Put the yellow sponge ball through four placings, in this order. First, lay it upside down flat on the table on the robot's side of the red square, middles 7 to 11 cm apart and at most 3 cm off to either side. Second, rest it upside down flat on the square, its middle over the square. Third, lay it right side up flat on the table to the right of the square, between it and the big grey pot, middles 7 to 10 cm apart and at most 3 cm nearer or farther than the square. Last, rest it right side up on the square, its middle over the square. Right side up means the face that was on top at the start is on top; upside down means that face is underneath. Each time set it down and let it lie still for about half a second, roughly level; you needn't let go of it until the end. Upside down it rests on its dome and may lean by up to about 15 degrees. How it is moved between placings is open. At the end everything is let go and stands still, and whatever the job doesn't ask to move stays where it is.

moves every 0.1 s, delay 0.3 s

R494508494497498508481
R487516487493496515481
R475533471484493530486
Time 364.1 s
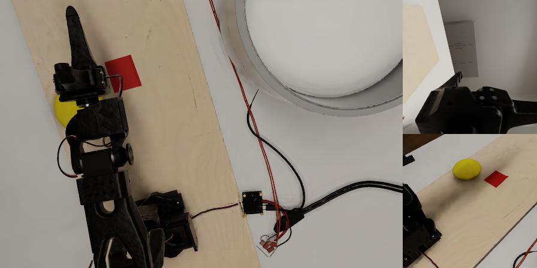C601 R467621258481510598491599488115

R464544458478491543500
R465555449471492546500
R469556446467494545500
R475556446465496541500
R481554448465498537500
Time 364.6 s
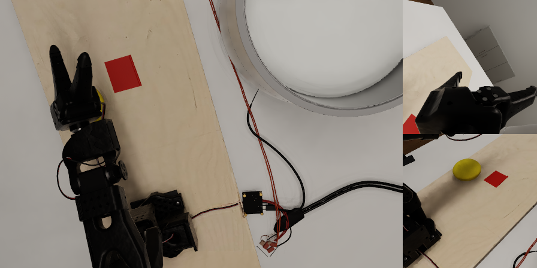C601 R456639244464524590440568458097

R488540461473499524500
R494529472481498513500
R497513486491499506500
R499507493496498500500
R499501497
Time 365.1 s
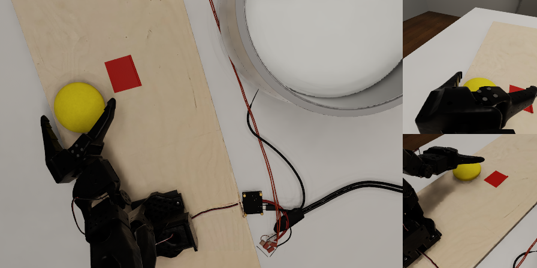C601 R448660224443536574420497440097

R499501497
R499502497
R499502496
R499501497
hold
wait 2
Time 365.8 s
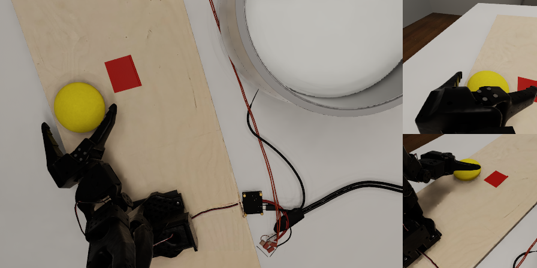C601 R448661222442539572421495439097

R499506502501500501500
R499512504503500501500
R498519504502500501500
R497520506503501501500
R500517508502502501500
R501512509502503501500
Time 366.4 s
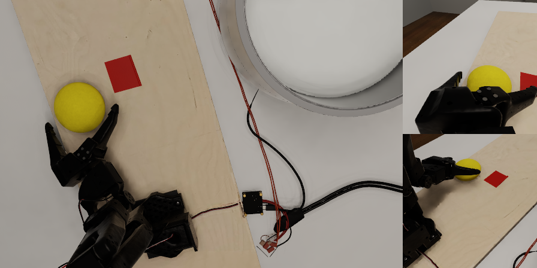C601 R448666222442538572421495439097

R500505506502502501500
R502501504
R503500502
R503501502
R503501502
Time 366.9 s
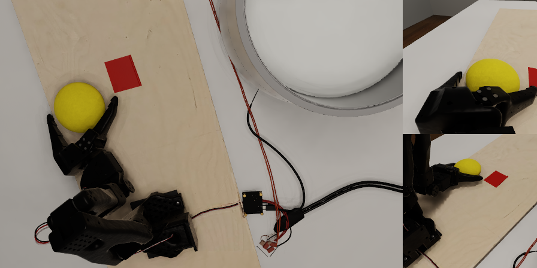C601 R446671224442535573421495439097

R503500503
R502500502
hold
hold
hold
R501501501501500500461
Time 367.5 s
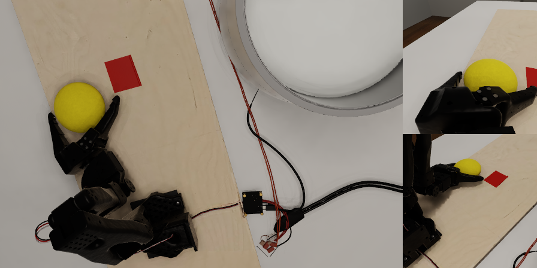C601 R447671224442535574420495440097

R501502503501501500461
R501502502500501500472
R500501500500500499490
R502497500501500498491
R504493501501501497491
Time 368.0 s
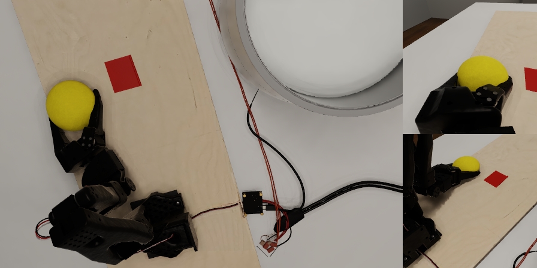C601 R447671225443533575419495441068

R509484504509498484490
R512477505517494471490
R518478506520491461490
R520480507523489455490
R524486506521489453490
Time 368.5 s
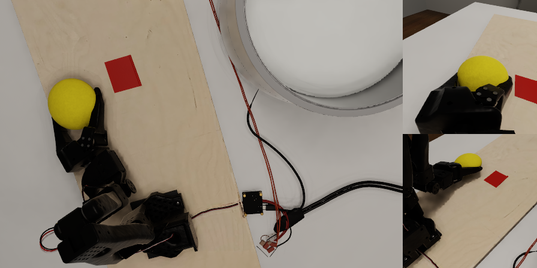C601 R450666227448537577424521439067

R525492505518489452490
R527497503514488451490
R527498502512488451490
R527499500509486452490
R526499499506485452490
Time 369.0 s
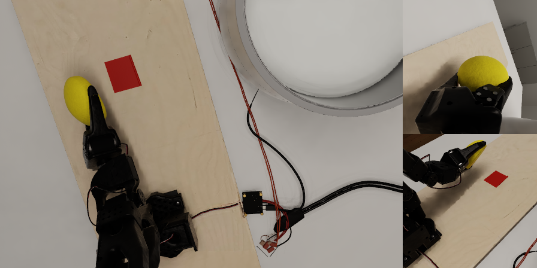C601 R463661230469547583489585448067

R524500497504482452490
R522501497503481453490
R518505496501478454490
R515507495500475454490
R510508495499479463490
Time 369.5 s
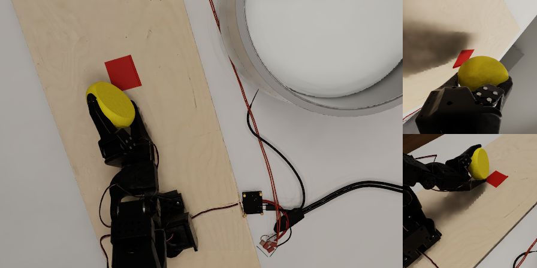C601 R476662229491556582575559468067

R506508496499483473490
R503506498499491486490
R501504500500497496490
R500502500
hold
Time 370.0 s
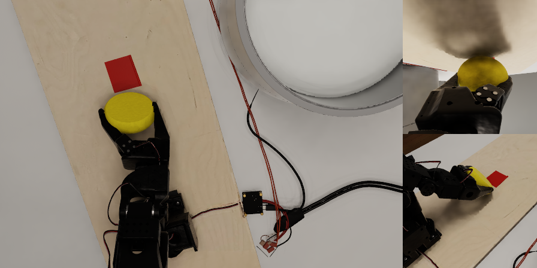C601 R481665227499560580600505497067

hold
hold
R503497494496501499534
R506494489493503500534
R505493487492500496526
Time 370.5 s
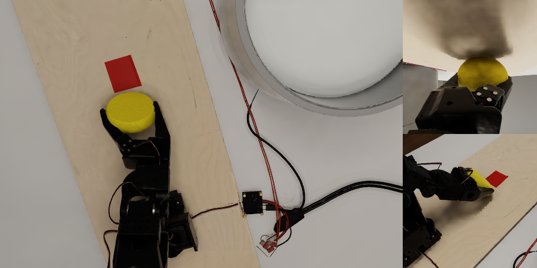C601 R481666227500561579600504497071

R503495487490495492508
R501498487489487487500
R500500488490481483500
R498501495497478483500
R497502503503478483500
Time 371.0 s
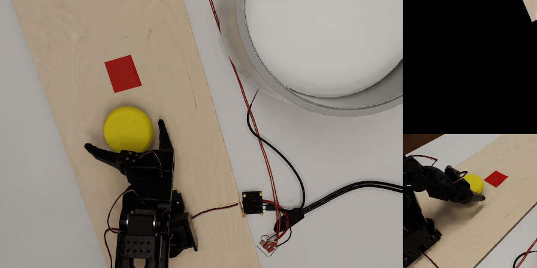C601 R483666219502576565600492505100

R496505508503483488500
R496510509499489493500
R496507506499494497500
R497501503500497499500
R497498503
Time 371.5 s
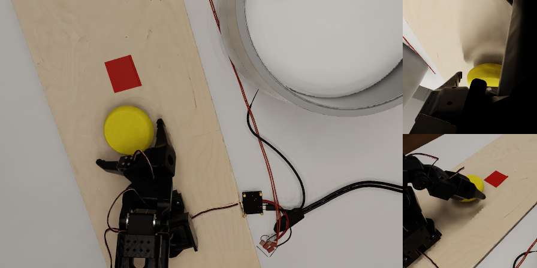C601 R483669219502578563589470535100

R497498502
R498497502
R498497503
R498498502
hold
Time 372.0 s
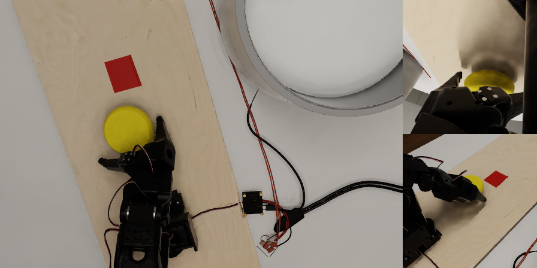C601 R483670220501578562588470537100

hold
hold
R495500503501497500460
R489501507502494501460
R492502504501496500468
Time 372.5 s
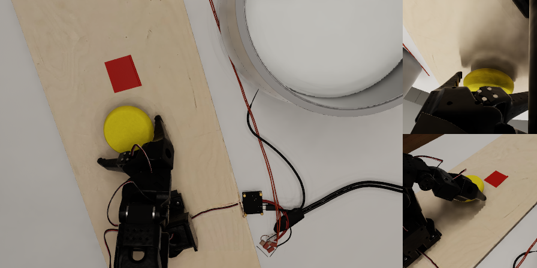C601 R482670220501578563588469537100

R498502500499499500487
R501499500498501501492
R500497501498502502492
R499494506496507505492
R499492513494511509490
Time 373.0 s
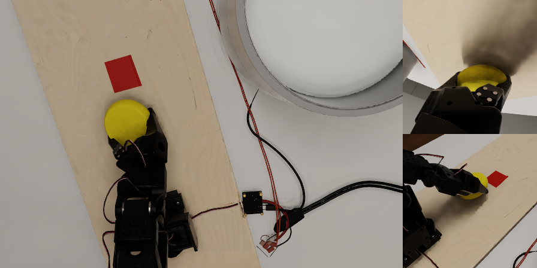C601 R480669223497575566585467541066

R499494519492515511490
R498498522491517513490
R498504522490518513490
R499507521490518512490
R499510517492515510490
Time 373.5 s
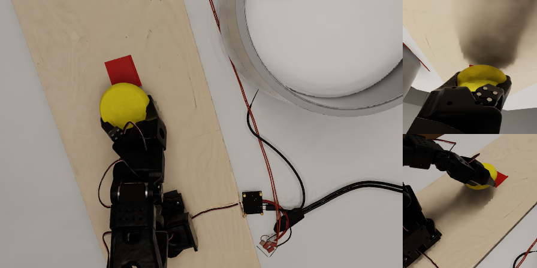C601 R479665232497580560597487522066

R499511514494512507490
R500510506495507504490
R500507501497503502490
R500505498
R500503499
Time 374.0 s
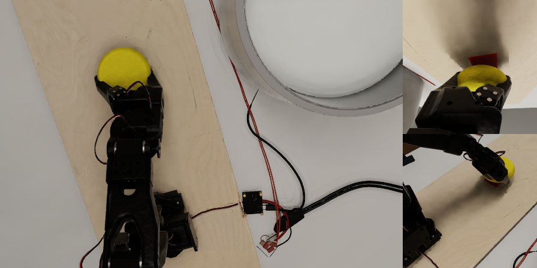C601 R479669240497585553600501503066

R500502499
R500502499
R500502499
R500502498
R500502499
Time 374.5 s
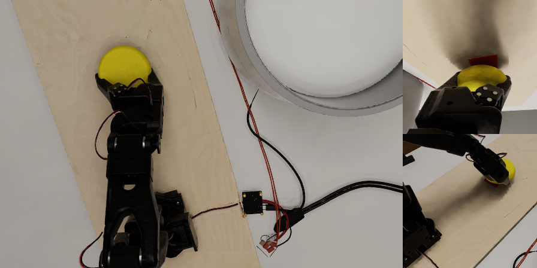C601 R479669240498586552600501503066

hold
hold
hold
hold
R503499499500501500536
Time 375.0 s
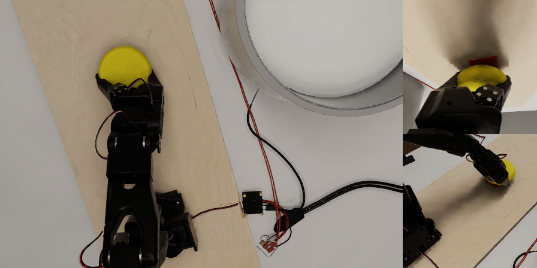C601 R479670239498586551600502502066

R506497498500503500536
R507495498508501499527
R506492498516498497508
R506494499527494494500
R504496501535492490500
